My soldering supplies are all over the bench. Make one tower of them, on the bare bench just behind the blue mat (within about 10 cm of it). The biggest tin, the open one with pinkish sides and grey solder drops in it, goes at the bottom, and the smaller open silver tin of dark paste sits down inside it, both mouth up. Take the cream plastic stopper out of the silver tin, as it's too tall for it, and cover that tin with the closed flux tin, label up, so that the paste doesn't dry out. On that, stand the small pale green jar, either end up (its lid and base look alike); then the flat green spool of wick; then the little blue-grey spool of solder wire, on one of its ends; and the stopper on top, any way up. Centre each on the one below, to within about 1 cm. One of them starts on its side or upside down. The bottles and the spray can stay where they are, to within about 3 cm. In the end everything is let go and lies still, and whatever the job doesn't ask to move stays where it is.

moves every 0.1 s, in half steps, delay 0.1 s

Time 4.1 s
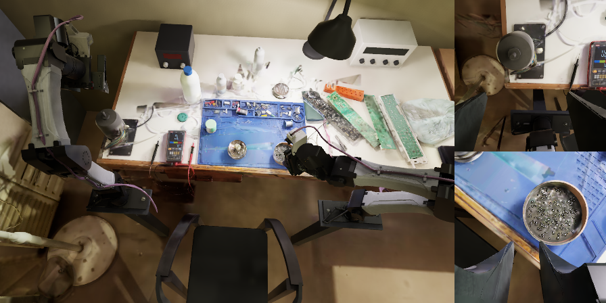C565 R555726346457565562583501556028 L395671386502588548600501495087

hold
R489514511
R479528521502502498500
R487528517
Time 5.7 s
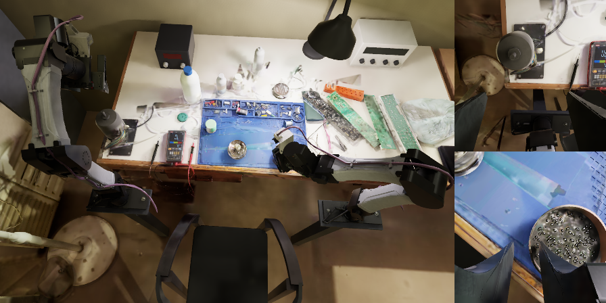C565 R548735353457564564582498557028 L395671386502588548600501495087

R502502506
R500500506
R500500506
R500500506
R500500504
R500500504
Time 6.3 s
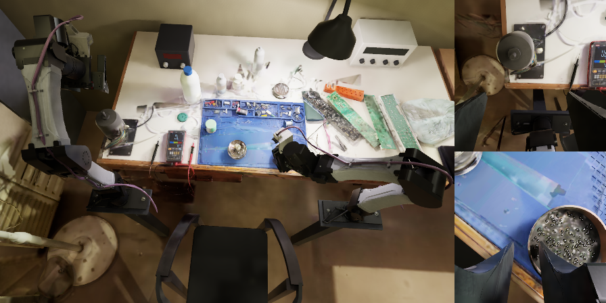C565 R548736353457564563582498557028 L395671386502588548600501495087

hold
hold
hold
hold
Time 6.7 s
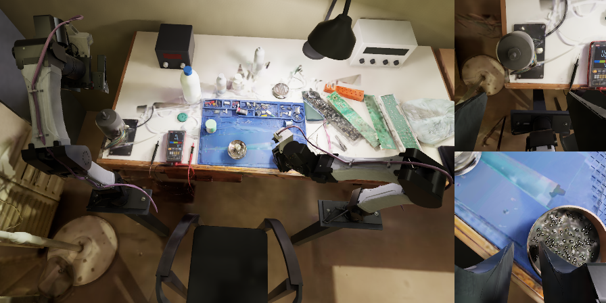C565 R548736354457565563582499557028 L395671386502588548600501495087

hold
hold
hold
R498498502498502502473
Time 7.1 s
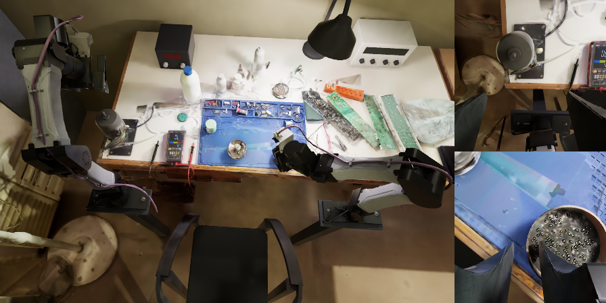C565 R548736354457565563582499557028 L395671386502588548600501495087

R498498502500502502473
R498498500500500502489
hold
hold
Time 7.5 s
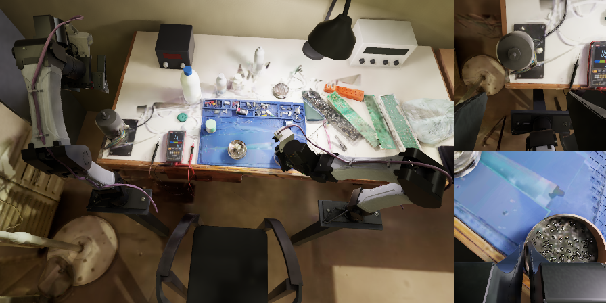C565 R548736354457565563582500557004 L395671386502588548600501495087

hold
R500462498
R500422498
R491384523
R469348556509502513497
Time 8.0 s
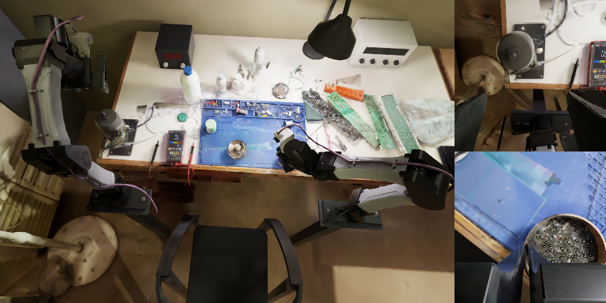C565 R551734352461570560582497557004 L395671386502588548600501495087

R465372554511502515497
R468414560511500511497
R476456568508498506497
R475470586506500502497
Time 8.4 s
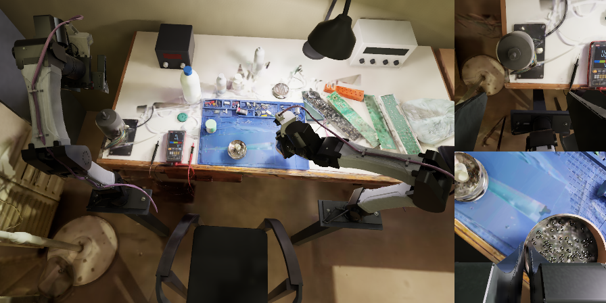C565 R547720361459567562584501555004 L395671386502588548600501495087

R476470568508498502497
R470464568508496504497
R467462576510496503497
R466464594510498503497
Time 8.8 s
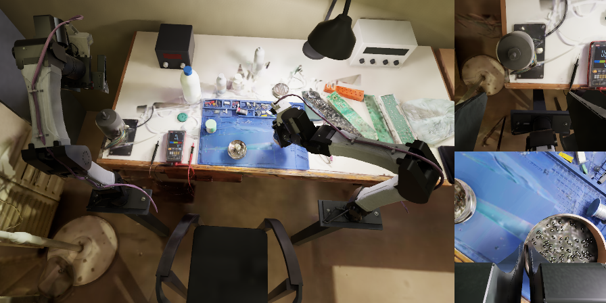C565 R545720372461568562585500553004 L395671386502588548600501495087

R472468572508498504497
R472470572508496504497
R469468578510496503497
R468470592510498503497
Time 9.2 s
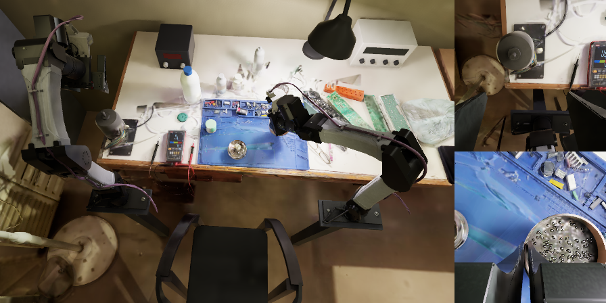C565 R542721383462568562585500552004 L395671386502588548600501495087

R474470572510498503497
R472470574510498503497
R471470580510498503497
R468472594508498504497
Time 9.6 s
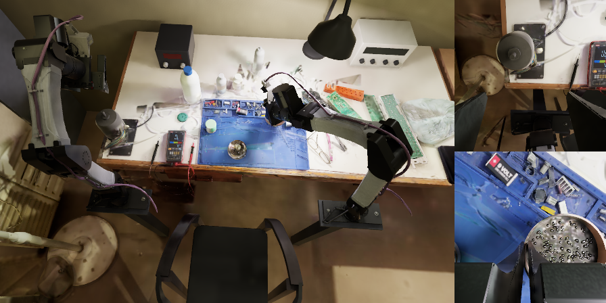C565 R539721395462568563586500551004 L395671386502588548600501495087

R478476571508498502497
R478478571508498502497
R475478576508498500497
R472478592508500502497
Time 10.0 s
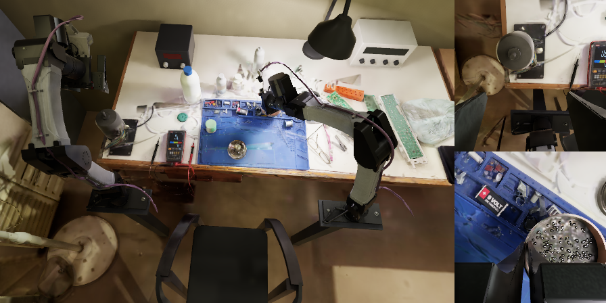C565 R536722407463567564587500550004 L395671386502588548600501495087

R480480569506498500497
R480482569506498500497
R475480576508498502497
R470480592510500503497
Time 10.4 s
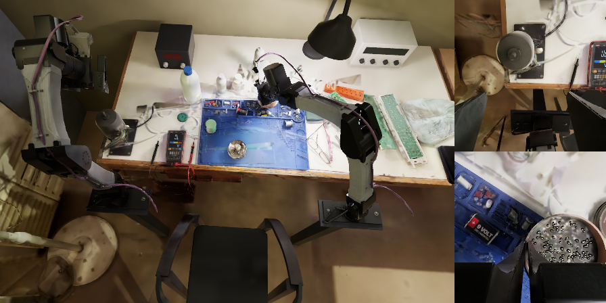C565 R533724418464568564587500549004 L395671386502588548600501495087

R482482567508500502497
R482500559508498502497
R477510557508498502497
R475512554508498502497
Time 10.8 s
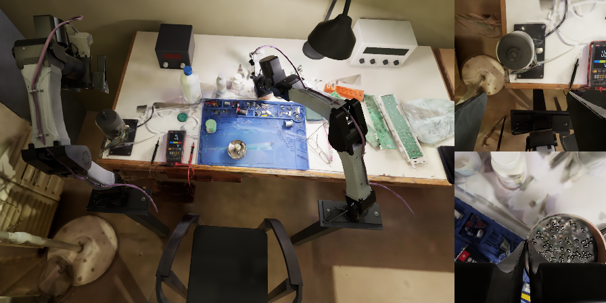C565 R530726429464567565588500548004 L395671386502588548600501495087

R479518543508498502497
R482512535508498502497
R482504531510498503497
R484496529512498503497
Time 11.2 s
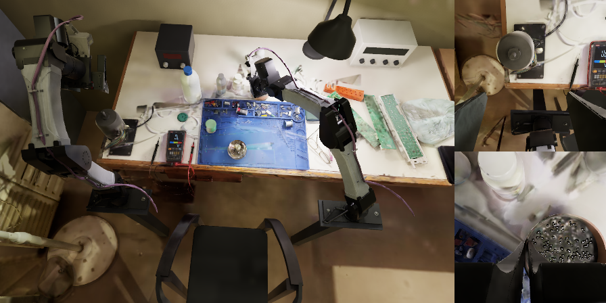C565 R528734434464567565588500548004 L395671386502588548600501495087

R489498523508498502497
R493498516506498500497
R493490516506498500497
R493496516506498500497
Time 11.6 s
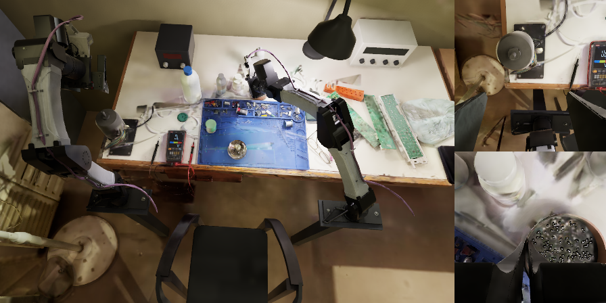C565 R527737435464566566588500548004 L395671386502588548600501495087

R493502514
R495508512
R497512510502498498497
R498512506
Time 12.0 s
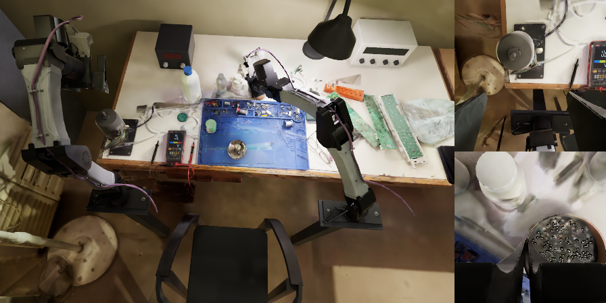C565 R526737436463565567588500548004 L395671386502588548600501495087

R500512506
R500512506
R500512506
R500512506
R500512506
R500512506
R500512506
R500512506
R500512504
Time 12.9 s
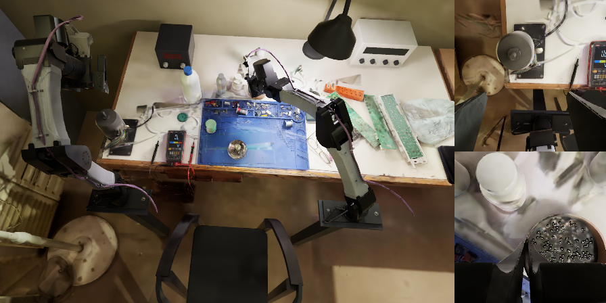C565 R526737437463564567588500548004 L395671386502588548600501495087

R502512500
R504512498
R504512498
R504504498498500496534
R504496498498500496534
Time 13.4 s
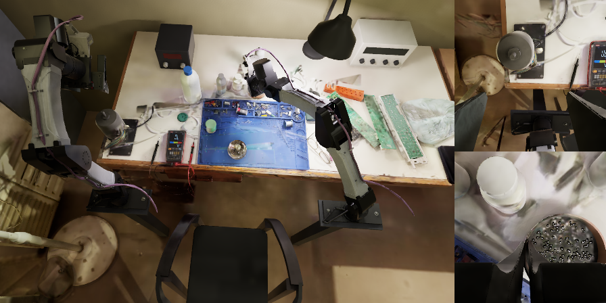C565 R526737437463564567587499549008 L395671386502588548600501495087

R502494498498500498524
R500494500
R500492500
R500492500
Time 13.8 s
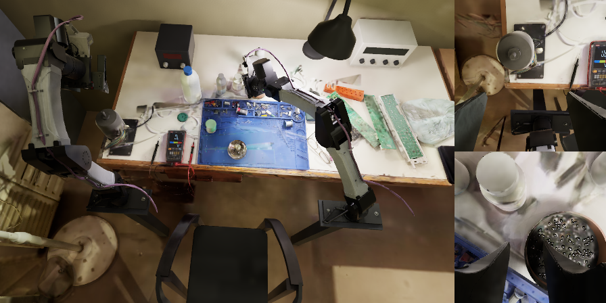C565 R526737437463565566587499550037 L395671386502588548600501495087

R500494500
R500494500
R500494500
R500492500
R500492500
R500494500
R500492500
R500494500
R500494500
R500454502
R498416504
R494372508
R489342513508500506500
R485380481508496506500
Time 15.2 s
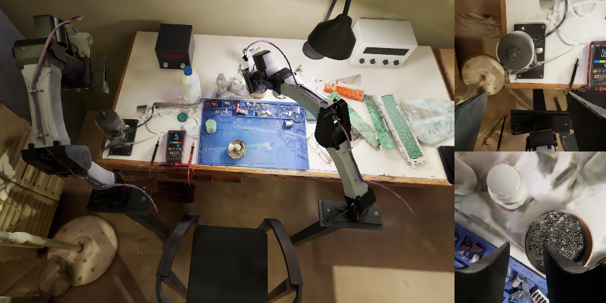C565 R526726436465569563587499550037 L395671386502588548600501495087

R479428453506492504500
R483466419498488498500
R476458401500486498500
R468438396504484504500
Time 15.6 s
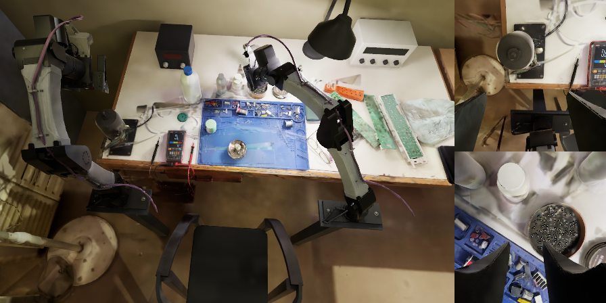C565 R527722431465571561586498551037 L395671386502588548600501495087

R470432396506484506500
R479438423506488506500
R483452425504490504500
R485464417504488504500
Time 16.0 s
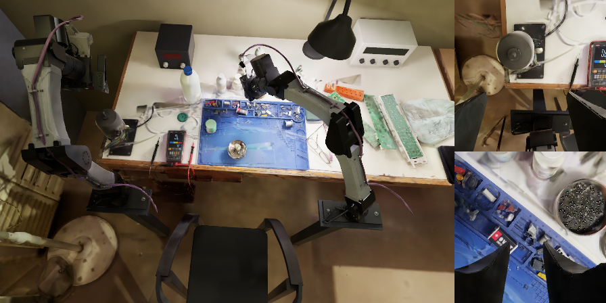C565 R523720418461572558582498557037 L395671386502588548600501495087

R482468399502486502500
R481458419504488504500
R481454421504488506500
R485458417504488506500
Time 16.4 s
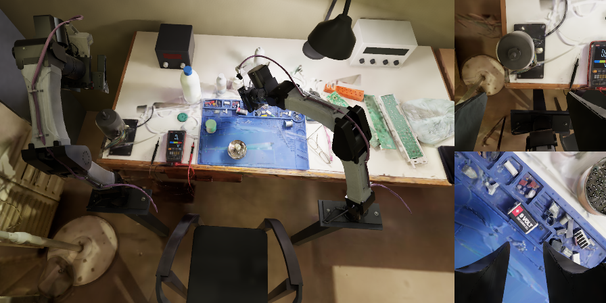C565 R522722406459574553578498562037 L395671386502588548600501495087

R484466401502488504500
R481462421502490506500
R483462421502490506500
R489466419502492506500
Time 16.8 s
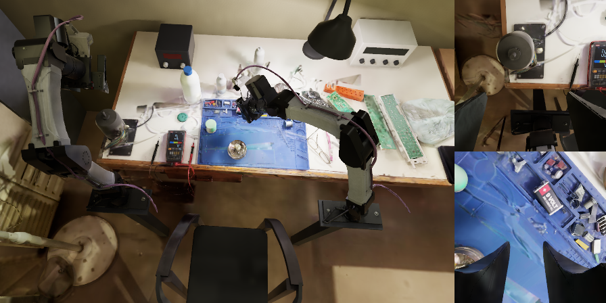C565 R520722394457576549573498568037 L395671386502588548600501495087

R488470403500490506500
R487466423502492506500
R487468423502494506500
R491472422502494506500
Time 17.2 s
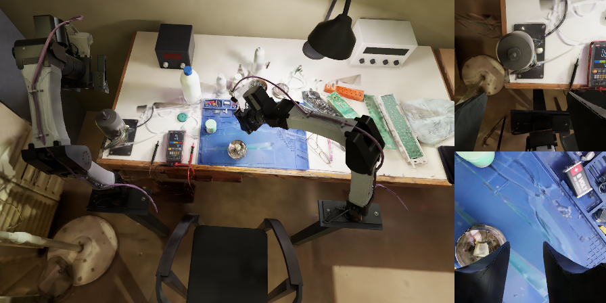C565 R518723382455577544569498573037 L395671386502588548600501495087

R491476414500494506500
R491474424502494506500
R491480444502498506500
R492486460504500506500
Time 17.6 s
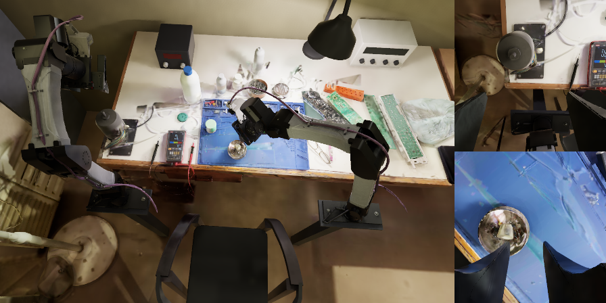C565 R516724371453579540564499577037 L395671386502588548600501495087

R494492468504502506500
R496494470502502506500
R498492474
R497490476502502506500
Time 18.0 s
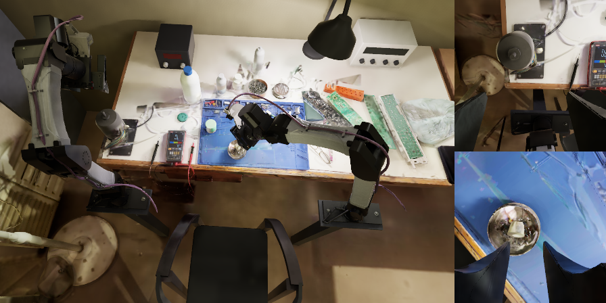C565 R515727367453579539563500577037 L395671386502588548600501495087

R497492476
R496494474502500504500
R496496474
R499492478
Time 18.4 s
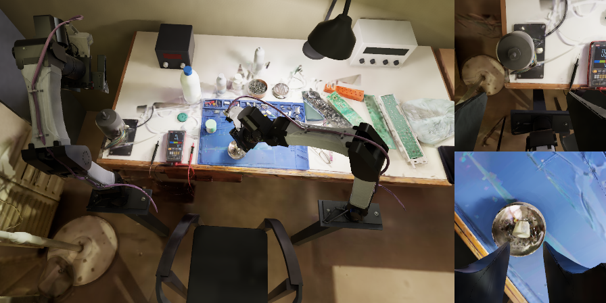C565 R514728366452578539563500578037 L395671386502588548600501495087

R501490482
R503490486
R503490486
R503490486
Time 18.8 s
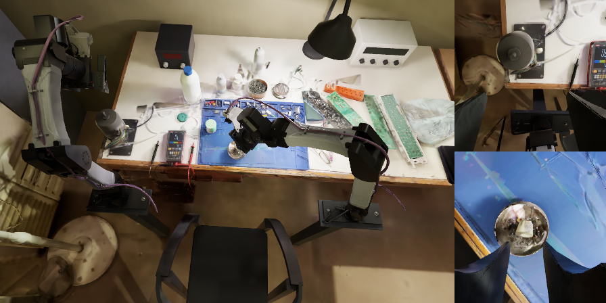C565 R513728365452579539563500578037 L395671386502588548600501495087

R501486488
R500480492
R500480492
R500480492
R500480492
R500480492
R500480492
R500480494
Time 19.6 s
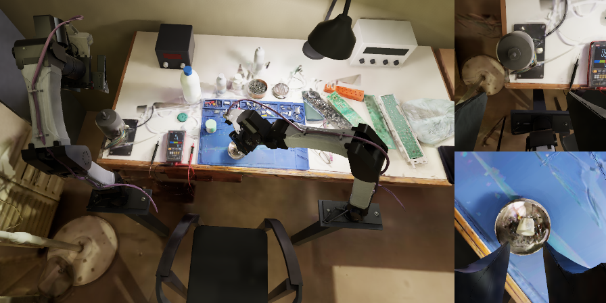C565 R514729364452579539563500578037 L395671386502588548600501495087

R500482498
R500488500
hold
hold
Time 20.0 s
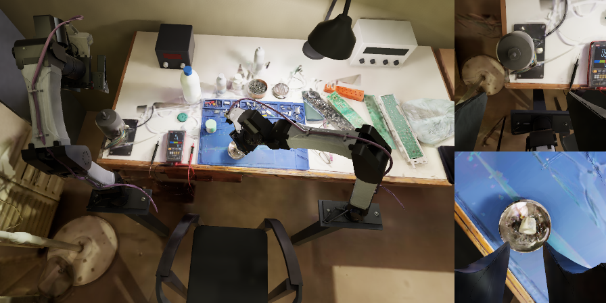C565 R513726364451577540564500577037 L395671386502588548600501495087

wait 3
R496518504
R491530511
R491540513
R497544510498500494500
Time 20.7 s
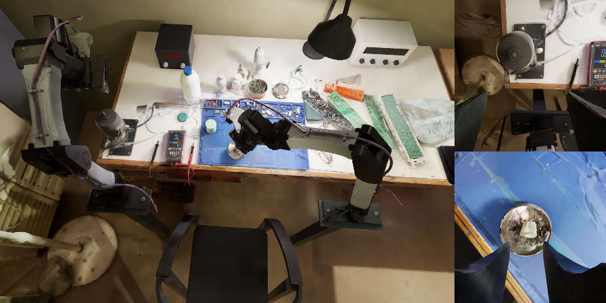C565 R512726364449575542564501577037 L395671386502588548600501495087

R498556508495500490500
R498558508495500490500
R499556510496500492500
R499552510496500492500
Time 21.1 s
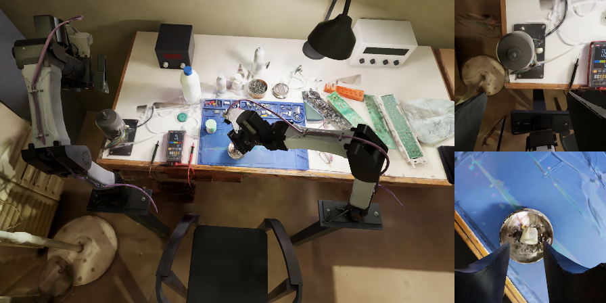C565 R511729365449575541564501577037 L395671386502588548600501495087

R499552510496500492500
R499552510496500492500
R499550510496500494500
R501542510498500494500
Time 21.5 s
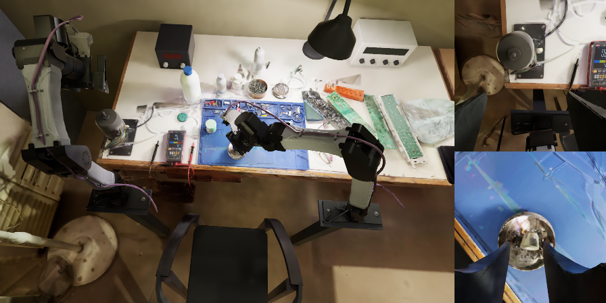C565 R510732366449575541564501577037 L395671386502588548600501495087

R504538508496500492500
R506540506496500492500
R506538506496500492500
R506538506496500492500
R506538506496500492500
R506538506496500492500
R506538506496500492500
R506538506496500492500
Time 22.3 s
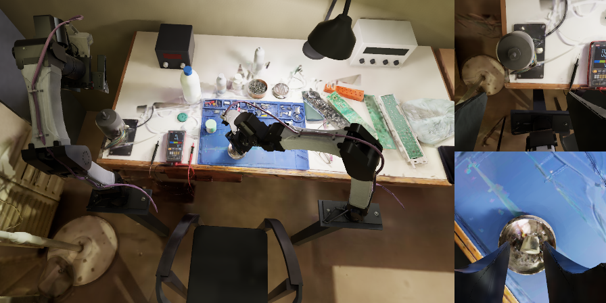C565 R509732366449575542564501577037 L395671386502588548600501495087

R506530506498500494500
R502514504
R500502504
R502502504
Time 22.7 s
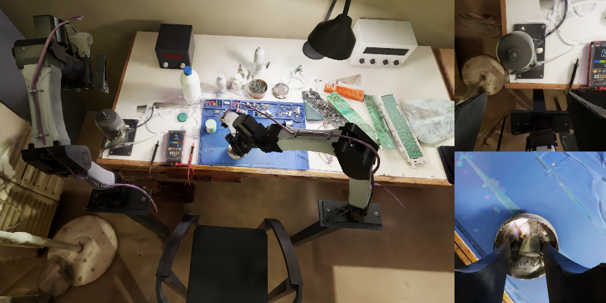C565 R510736366451577540563500577037 L395671386502588548600501495087

R502502504
R502502502
R502502504
R502502504
R502502504
R502502504
R502502504
R502502502
R502502502500500498475
R502504502500500498475
R502502502500500500486
R502502502500500500491
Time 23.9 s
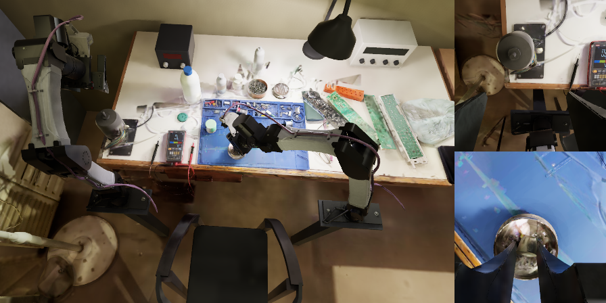C565 R509736366451577540563500577022 L395671386502588548600501495087

R502504502498500500491
R502504502498500498491
R504468502
R504432500
R525418509500502502490
R539406520505502510490
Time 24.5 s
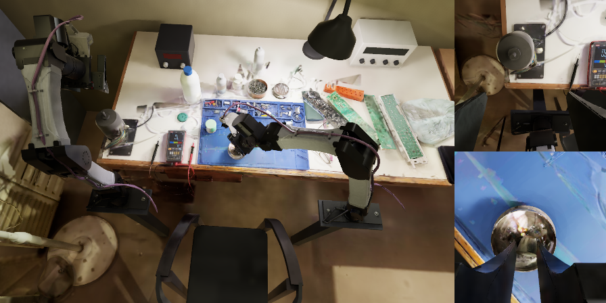C565 R512736365455581538563499577022 L395671386502588548600501495087

R543402523507504514490
R559434518507502512490
R569474510502500508490
R579502507
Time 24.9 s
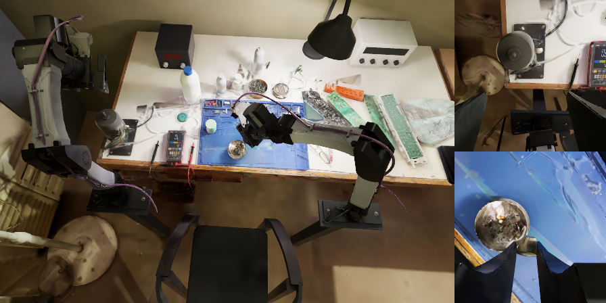C565 R521727369454578542567498575022 L395671386502588548600501495087

R575512513500500506490
R561510516504500508490
R549506513504498508490
R523510509504496508490
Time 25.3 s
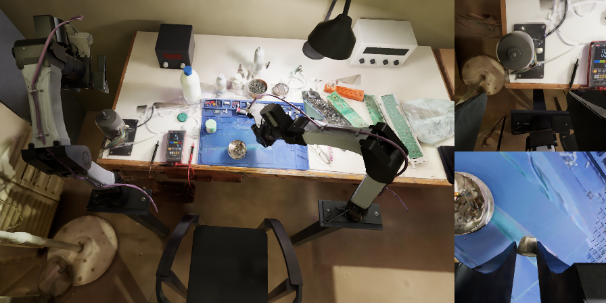C565 R534734373456578544569498572022 L395671386502588548600501495087

R500508506505494510490
R488508505505494510490
R490514503500496506490
R496516498
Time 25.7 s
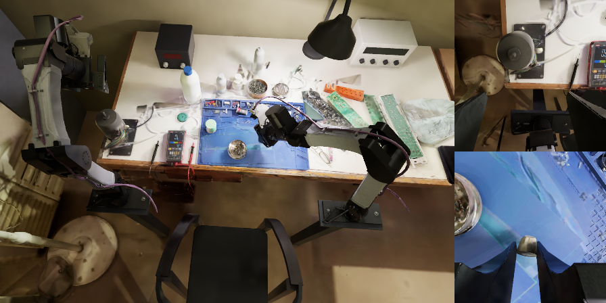C565 R535736375452575546568499573022 L395671386502588548600501495087

R500520496
R500518494496498498490
R500520496
R500520494494498498490
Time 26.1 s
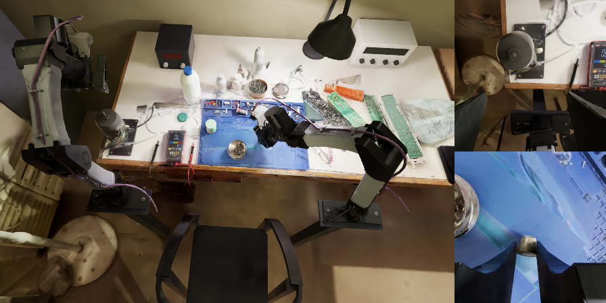C565 R534739375453575545568499573022 L395671386502588548600501495087

R500520494
R500514496
R500508496
R500504496
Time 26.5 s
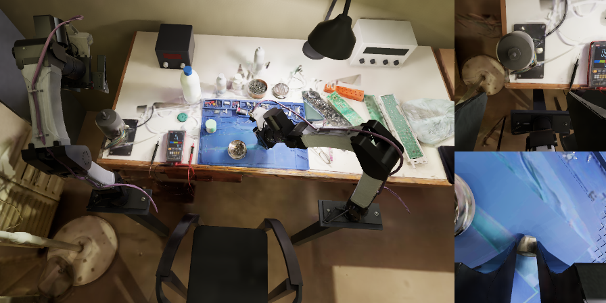C565 R535742375454577545568499573022 L395671386502588548600501495087

R500502496
R500502496
R500502496
hold
hold
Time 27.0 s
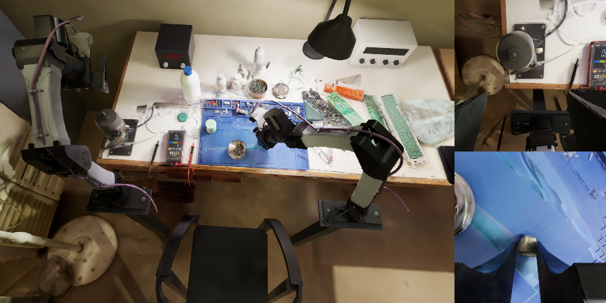C565 R535742375453577544568500573022 L395671386502588548600501495087

R498498498500500500523
R500498498500500498523
R500498500500500498516
hold
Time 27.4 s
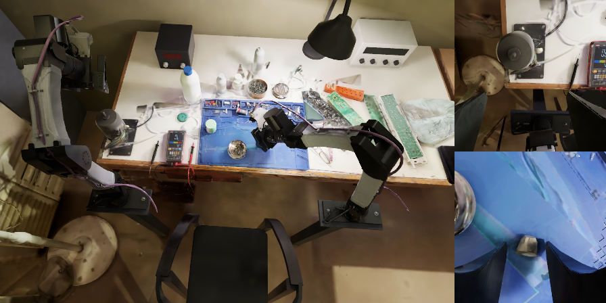C565 R535742374453577543568500574043 L395671386502588548600501495087

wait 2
R515466483
R532434468
R511402453506498506540
R475380449515498517540
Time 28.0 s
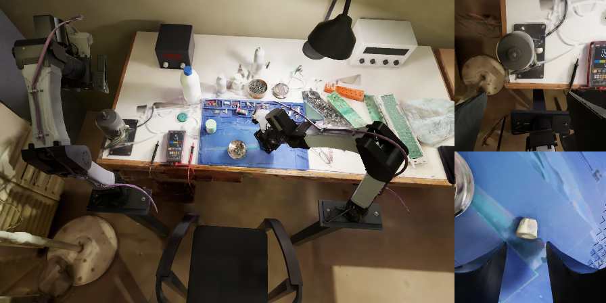C565 R539739371456580541567500574052 L395671386502588548600501495087

R439404452517498521526
R425438458515502519505
R426458474513506515500
R437460488513508515500
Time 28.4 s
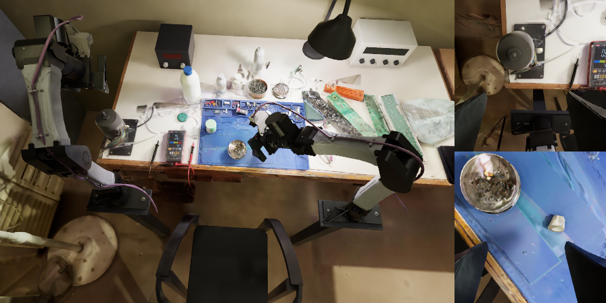C565 R531728362448574543563500577086 L395671386502588548600501495087

R442474502511510513500
R448484507509508511500
R454490509509508509500
R458488507506506508500
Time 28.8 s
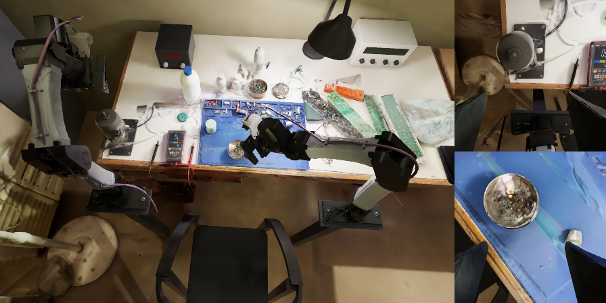C565 R524728361445570546564500577086 L395671386502588548600501495087

R462482506506506508500
R462480506507506510500
R464480506509504509500
R464480506509504509500
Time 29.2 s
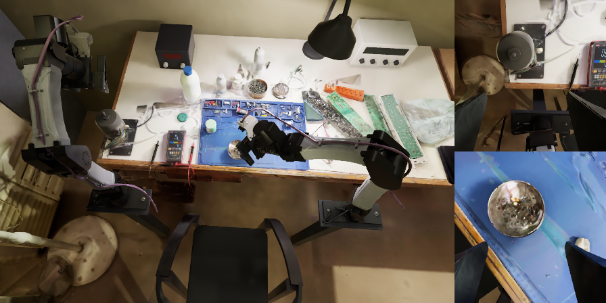C565 R520730361445569547565500576086 L395671386502588548600501495087

R464482506507504510500
R468480506506504508500
R474476506504504508500
R478474503506504508500
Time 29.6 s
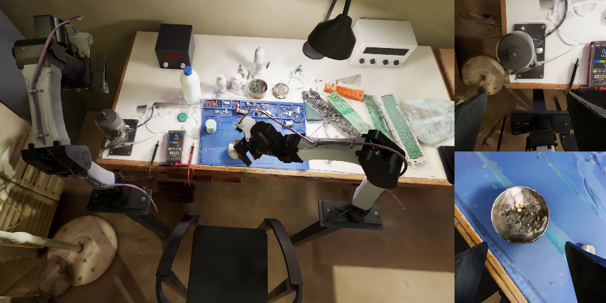C565 R518731361444568547564500576086 L395671386502588548600501495087

R478472503506504508500
R480474503504504508500
R480474503504504508500
R480474505504504508500
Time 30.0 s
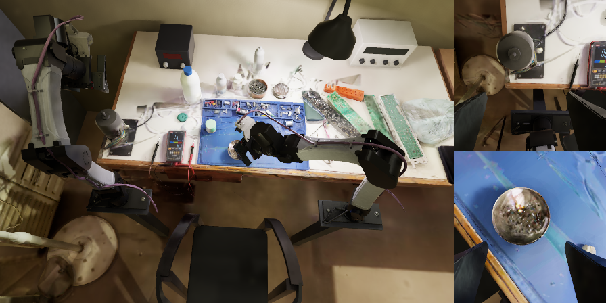C565 R518731361444568548564499576086 L395671386502588548600501495087

R480474505504504508500
R480474505504504508500
R480474505504504508500
R480474505504504508500
R484480503504504506500
R490488501
R496494500
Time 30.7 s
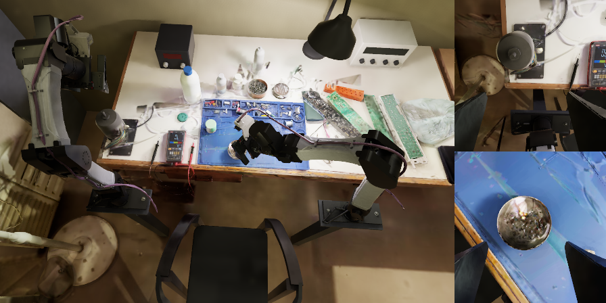C565 R516729361443566549565500576086 L395671386502588548600501495087

R498496502
R498496502
R498496500
R496496500
